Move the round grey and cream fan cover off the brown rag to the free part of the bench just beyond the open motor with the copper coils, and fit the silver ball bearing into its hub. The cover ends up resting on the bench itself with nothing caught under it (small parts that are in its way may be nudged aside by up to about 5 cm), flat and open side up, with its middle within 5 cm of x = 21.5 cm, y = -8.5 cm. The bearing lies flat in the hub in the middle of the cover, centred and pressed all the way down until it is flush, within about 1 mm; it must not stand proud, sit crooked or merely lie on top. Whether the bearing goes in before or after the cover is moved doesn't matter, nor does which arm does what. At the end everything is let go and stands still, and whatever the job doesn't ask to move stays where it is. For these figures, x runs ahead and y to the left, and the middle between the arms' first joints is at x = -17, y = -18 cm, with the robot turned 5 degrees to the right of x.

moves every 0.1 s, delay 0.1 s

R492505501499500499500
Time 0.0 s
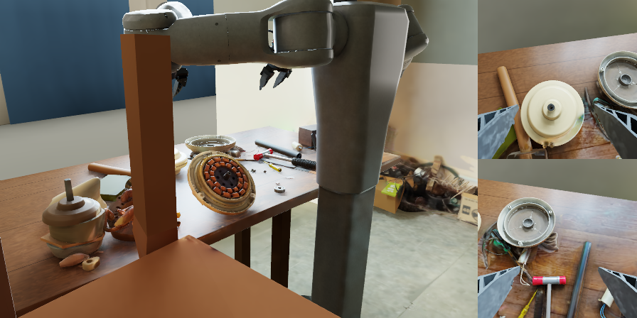C517 R526538590457583536564499577082e627512568 L439541543472584546585500553083e460497436

R485511502499499498500
R472519501497498497500
R463525502496498496500e462500509
R455529501496498495492e455497509
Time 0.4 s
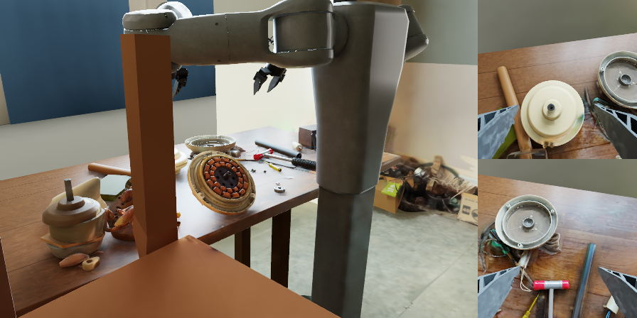C517 R519544591460585533563499578082e619514570 L439541543472584546585500553083e460497436

R454527505496498495492
R451528502495497495491
R451531501495497495495
R450531500495497495493e446493496
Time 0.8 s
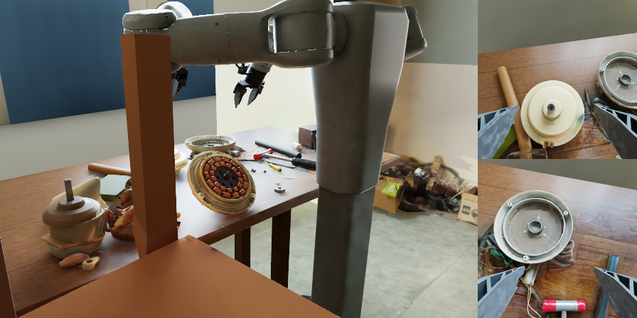C517 R501556594466590527561499579072e600515571 L439541543472584546585500553083e460497436

R451532500495498495495e445487493
R454529506497498495494
R455532503496498495500
R464537500497499496500
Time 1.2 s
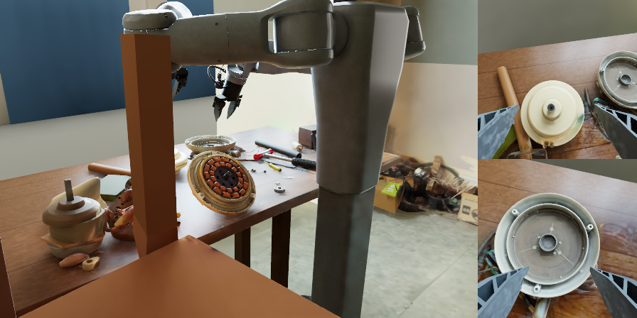C517 R483570596472594520559501581064e579513567 L439541543472584546585500553083e460497436

R473535504500499497500
R484529502e470494482
R492521500
R497508503
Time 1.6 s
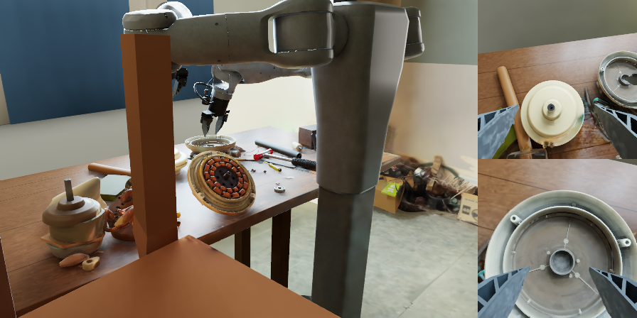C517 R473585597474595518558500582063e563511560 L439541543472584546585500553083e460497436

R499502500
hold
hold
R500508500
R501516500
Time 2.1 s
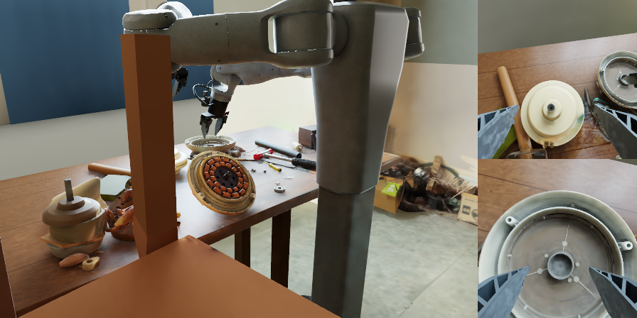C517 R473585598474595518558500582063e562511559 L439541543472584546585500553083e460497436

R503521499
R503521499
R502518499
R501515498e493499495
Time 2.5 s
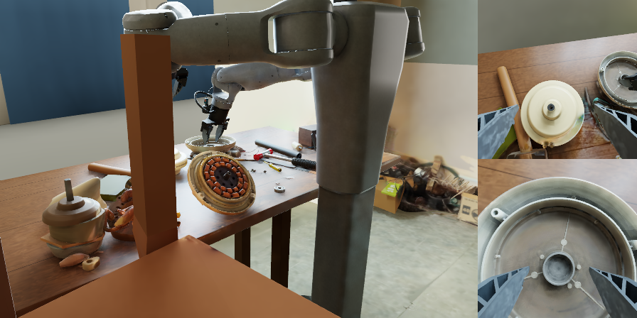C517 R474593598474595518558500582063e561513557 L439541543472584546585500553083e460497436

R500508498e494496497
R500500503
R498498502
hold
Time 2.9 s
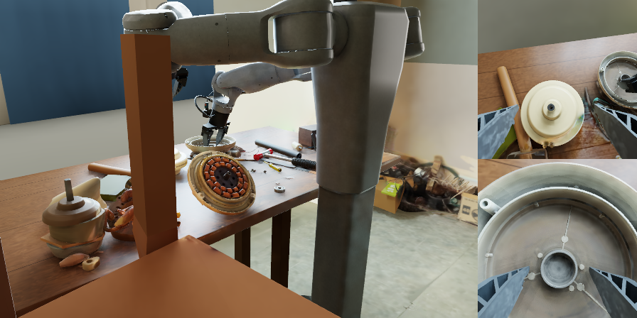C517 R474595598475595518558500582063e560512556 L439541543472584546585500553083e460497436

hold
hold
hold
R500499500500500500460
R500499500500500500460
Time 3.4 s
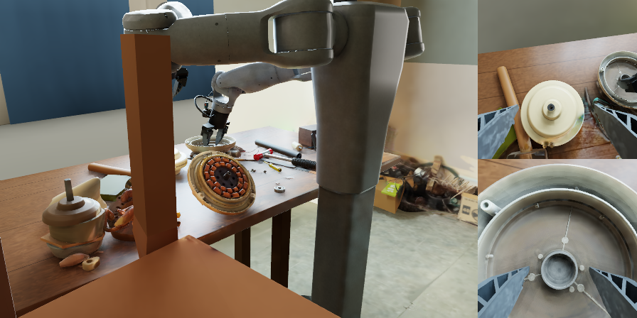C517 R474595598475595518558500582056e559512556 L439541543472584546585500553083e460497436

R500500500500500500460
R500500500500500500461
R500500500500500500461
R500500500500500500461
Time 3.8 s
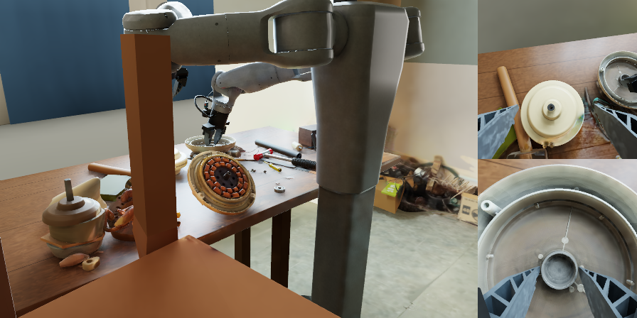C517 R473595598475595518558500582041e560512557 L439541543472584546585500553083e460497436

R500490500500498500490
R500481500500496500490
R504472490500490500490
R508470478500485500490
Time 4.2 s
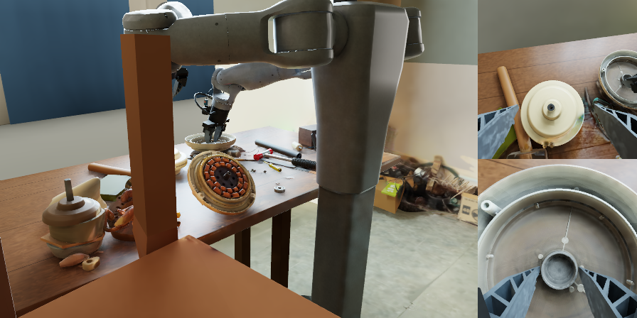C517 R474590595474595516551500586041e564509560 L439541543472584546585500553083e460497436

R514481463500481501490
R519492455501479501490e532476522
R522500450500478500490e526474517
R523498452501478500490
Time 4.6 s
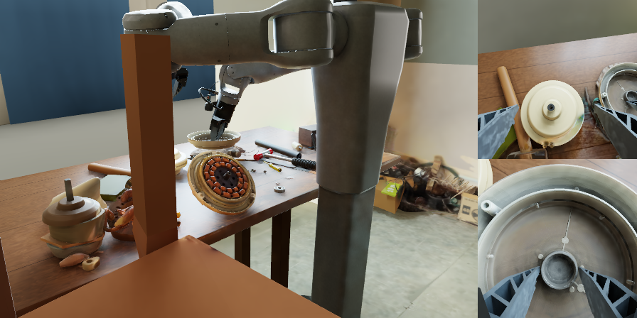C517 R480586579471595508527501596041e574504567 L439541543472584546585500553083e460497436

R518497450501479501490
R516500446500478500490
R509501445500477500490e496481499
R504503445499477501490e486479495
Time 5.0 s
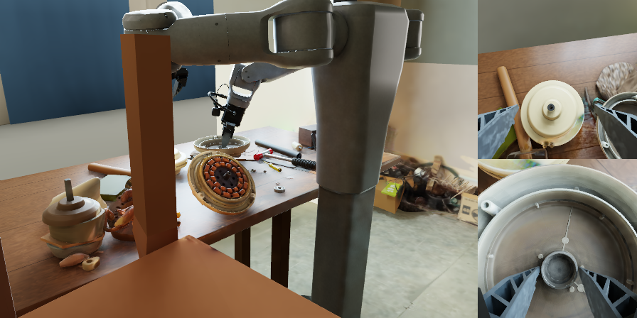C517 R487587557470595499496500600041e578499570 L439541543472584546585500553083e460497436

R494502447501476501490
R488504446501477500490
R481506443500477500490
R478508445500477500490e458493473
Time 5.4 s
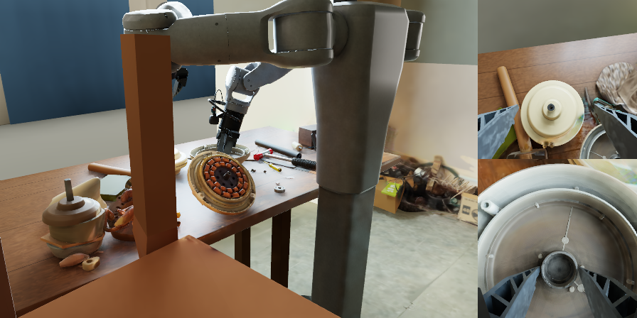C517 R484589533472595487459500591041e568494565 L439541543472584546585500553083e460497436

R480511454500481501490e462495473
R483513463501484501490
R490515480501491500490
R496517491
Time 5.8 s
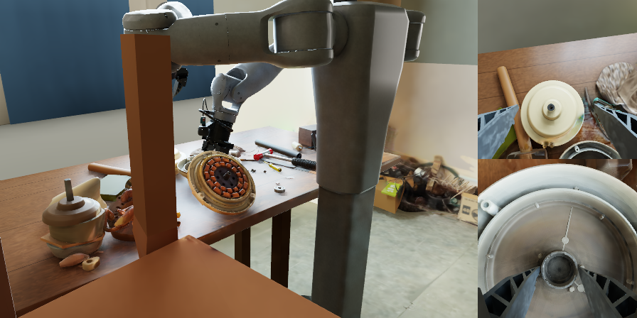C517 R477594518475595482440500580041e557494557 L439541543472584546585500553083e460497436

R500511498
R500504498
R498500498
R498499499
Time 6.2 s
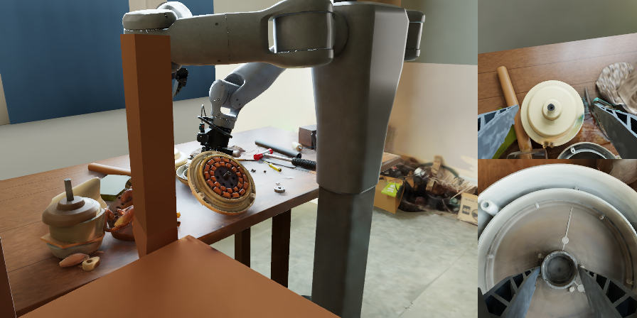C517 R477597518476595482440500580041e555496555 L439541543472584546585500553083e460497436

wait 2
R499502499
R499504499
R500506499
R500506500
R500504500500500500514
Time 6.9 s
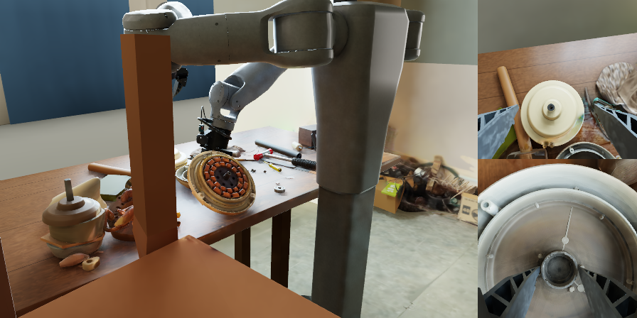C517 R477599517475595482440500580041e554496555 L439541543472584546585500553083e460497436

R501502500500500500512
R501502500500500500510
R501502500
R502502501
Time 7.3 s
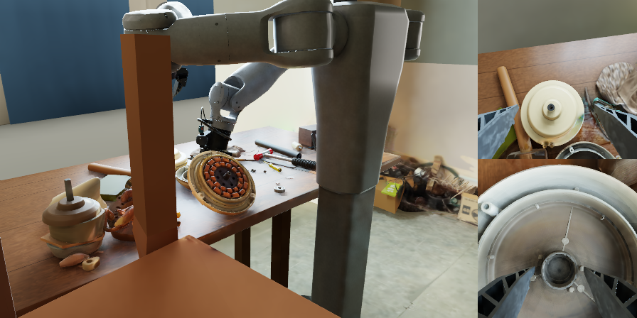C517 R477599518475595481440500580052e555496555 L439541543472584546585500553083e460497436

R502501501
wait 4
R500491500
R500481500
R507468498
R518463495501500499500
R535476490502500498500
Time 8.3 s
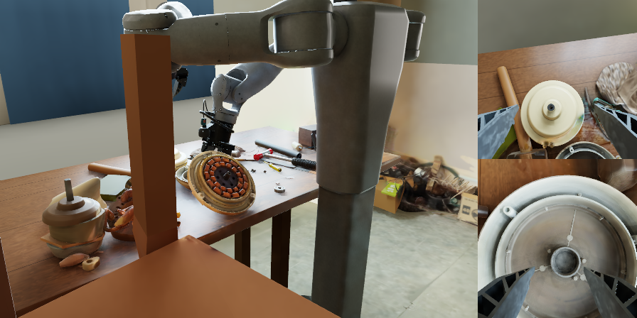C517 R482590516477596482440501580052e558491558 L439541543472584546585500553083e460497436

R547490486502500499500e520481513
R556499483501499497500e519483512
R555500486503499497500
R555502484502500498500
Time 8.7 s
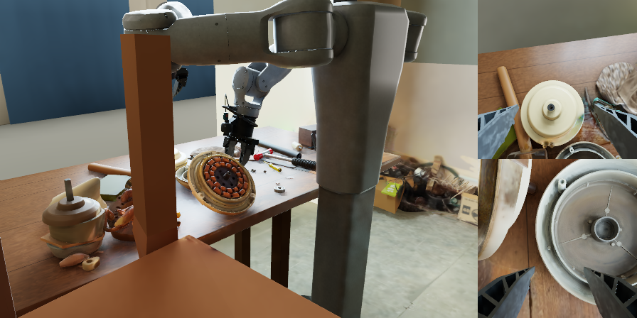C517 R499588510479597485440500580052e565485563 L439541543472584546585500553083e460497436

R556504483501499498500
R552505483500499497500e511495506
R548506484e507496503
R535504490501500499500
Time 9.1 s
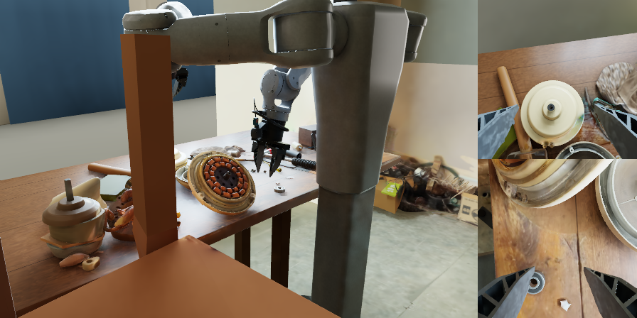C517 R523590503482597487440500580052e571485566 L439541543472584546585500553083e460497436

R525502493
R511501496
R504501498
hold
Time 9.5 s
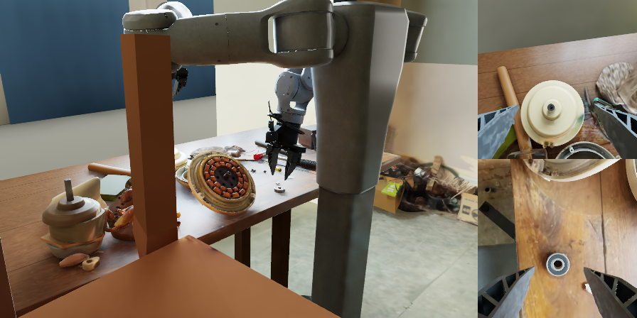C517 R529591501483598487440500580052e572485567 L439541543472584546585500553083e460497436

hold
R501506500
R502513500
R503517501
R503519500
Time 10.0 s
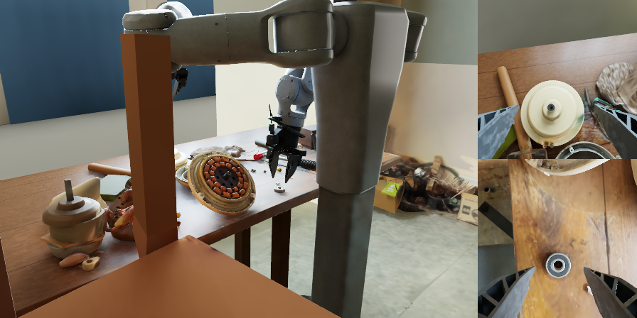C517 R530595502483598487440500580052e571487567 L439541543472584546585500553083e460497436

R502516500
R501513499
R500506499
R500502499
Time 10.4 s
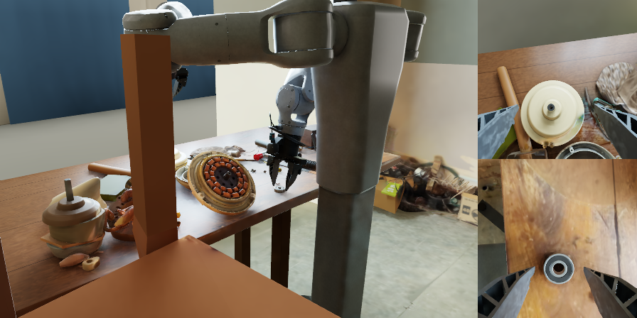C517 R530600502483598487440500580052e570490567 L439541543472584546585500553083e460497436

hold
hold
R499500500501500500460
R499500500501500500460
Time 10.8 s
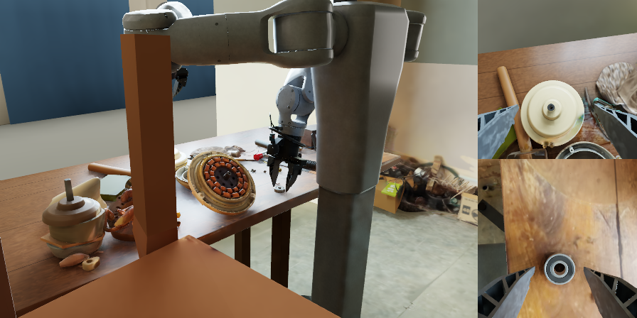C517 R530600502483598487440500580045e570491567 L439541543472584546585500553083e460497436

R500500499500499500464
R500500500500499500470
R500500500500500499470
R500500501500500500470
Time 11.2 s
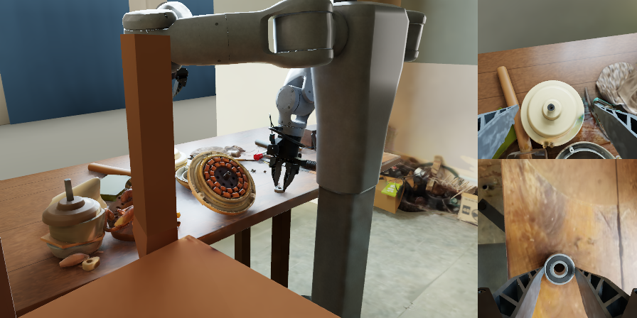C517 R530600501483598487440500580032e570490566 L439541543472584546585500553083e460497436

R500491500
R501483500
R489473503
R480468506
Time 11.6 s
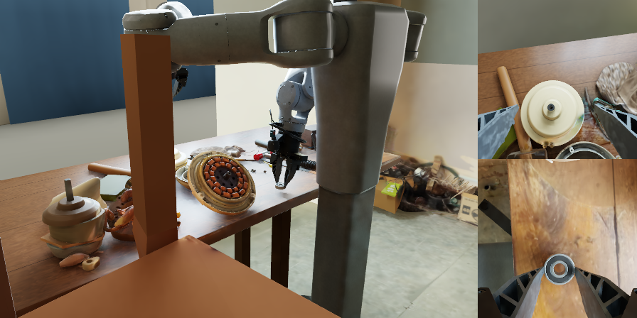C517 R530596501484598487440501580032e571488566 L439541543472584546585500553083e460497436

R463476512
R450487516
R446493517
R446494516
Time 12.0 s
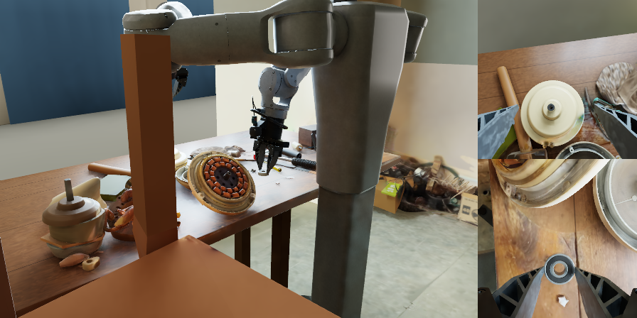C517 R516588506484598487440501580032e569482564 L439541543472584546585500553083e460497436

R447496516e474492481
R447498515e472492477
R446501517
R447503516
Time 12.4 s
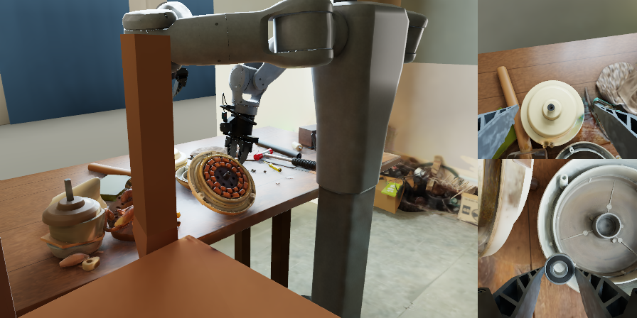C517 R492587513483598487440500580032e558481557 L439541543472584546585500553083e460497436

R456507512
R463510510
R479515504e482509482
R493519500e488508488
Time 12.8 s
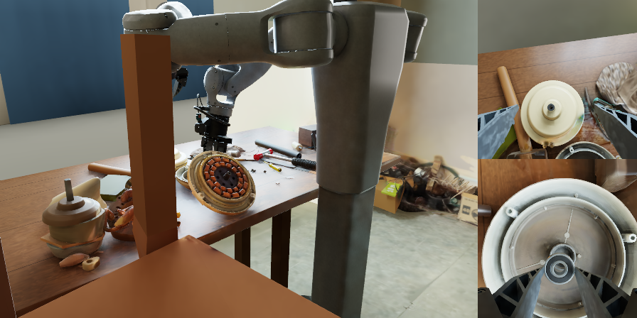C517 R478590518483598487440500580032e551484550 L439541543472584546585500553083e460497436

R500515499
R500509499
R500504499
hold
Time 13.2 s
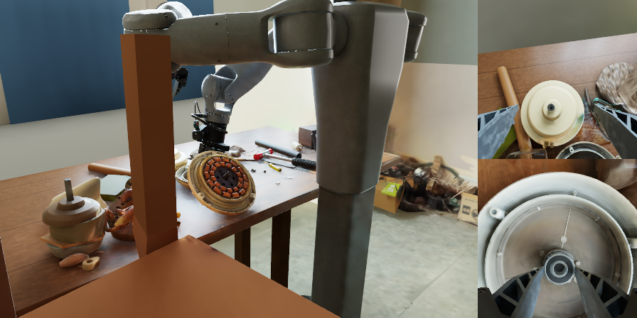C517 R477595518483598487440500580032e548487548 L439541543472584546585500553083e460497436

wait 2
R500502500
R500503499
R501504499
R500504500
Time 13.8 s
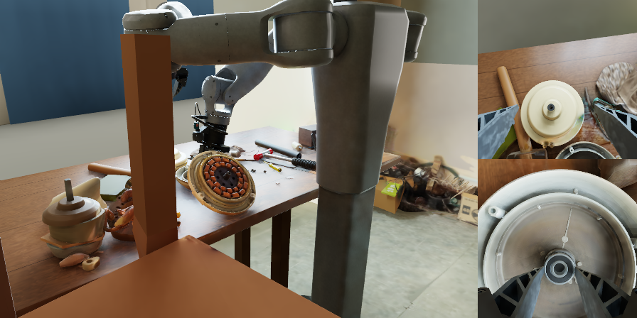C517 R477596517483598487440500580032e548487548 L439541543472584546585500553083e460497436

R500504501
R500504500
R500503500
hold
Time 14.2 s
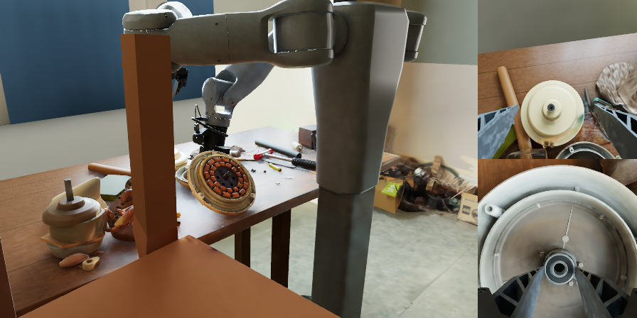C517 R477597517483598487440500580032e548488547 L439541543472584546585500553083e460497436

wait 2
R500500500500500500514
R500500500500500499512
R500500500500500499509
hold
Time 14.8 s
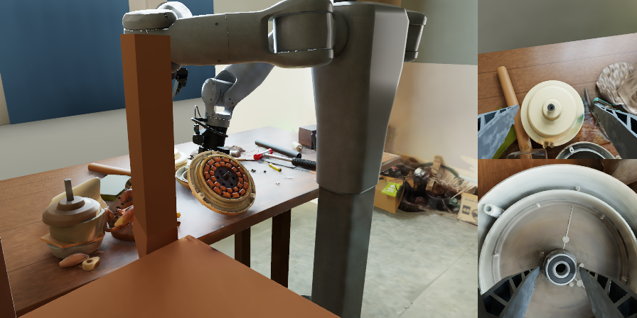C517 R477597517483598487440500580043e547488547 L439541543472584546585500553083e460497436

hold
hold
R500494500504500495500
R499488500508500490500
R495489497509500490500
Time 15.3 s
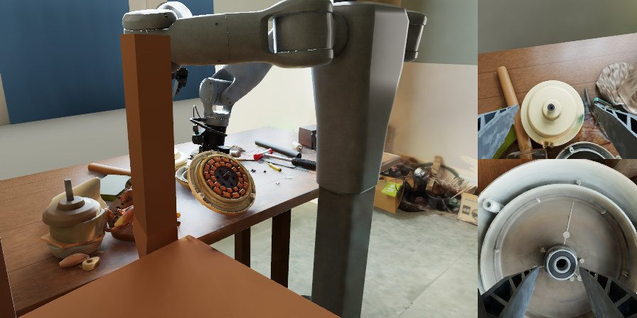C517 R478596518490599491440501580043e546488545 L439541543472584546585500553083e460497436

R495495498509499491500
R497499498505499495478
R497499498502500499478
R500500500500500500489
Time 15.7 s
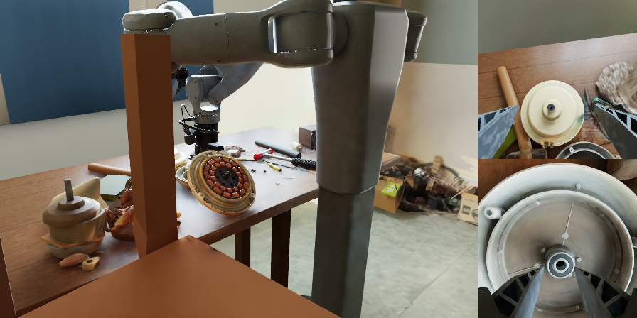C517 R477594517500600500440500580022e540487536 L439541543472584546585500553083e460497436

hold
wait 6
R500502500
R500505500
R500504500
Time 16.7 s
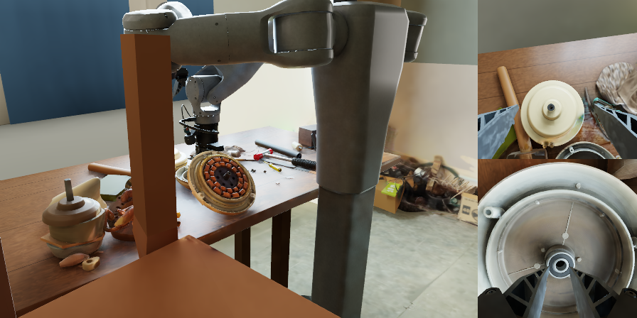C517 R477595518500600500440500580021e540488536 L439541543472584546585500553083e460497436

R500504499
R500504499
R500505499
R499505499e497500494
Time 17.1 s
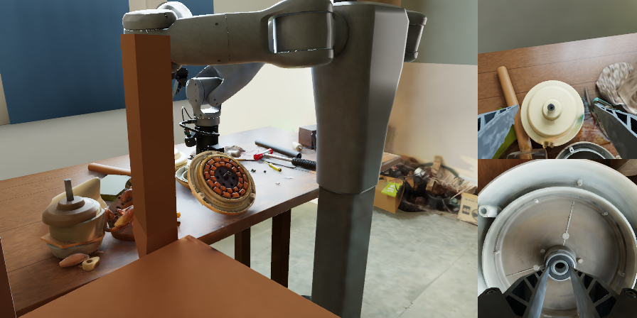C517 R477596517500600500440500580021e540488535 L439541543472584546585500553083e460497436

R500505499e497500493
R500504500
R499502500
hold
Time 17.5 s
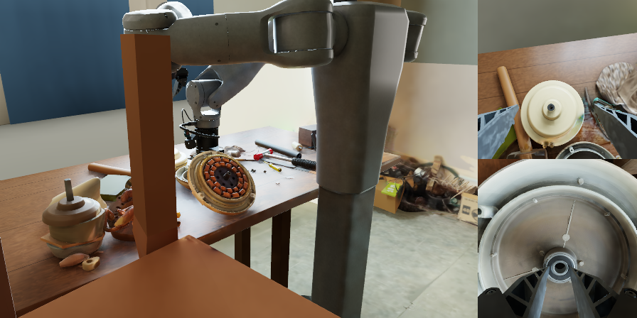C517 R477597517500600500440500580021e539488534 L439541543472584546585500553083e460497436

hold
R501502499
R501502499
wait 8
R501491500500500500506
R501481501499500501506
R499466506496500505540
